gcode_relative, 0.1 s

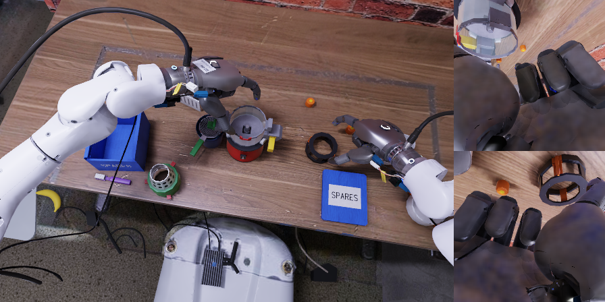R 536 -235 69, 3 34 -94, -100 8 0, 92, tips -64 -112 232, -66 -221 232, -20 -138 138, 3 -141 131, 16 -149 122. L 527 31 174, -13 -26 -96, 93 -36 -3, 93, tips -83 120 213, -86 228 212, -36 150 119, -14 155 117, 2 161 108. Camera 187 0 810, 36 6 -93, 17 -99 0

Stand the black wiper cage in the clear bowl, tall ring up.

T1 G91 G1 X0.0 Y0.0 Z0.0 A0.0 B0.0 C0.0 S95.0
T2 G91 G1 X-0.6 Y-0.4 Z-1.6 A0.0 B0.0 C0.0 S95.0
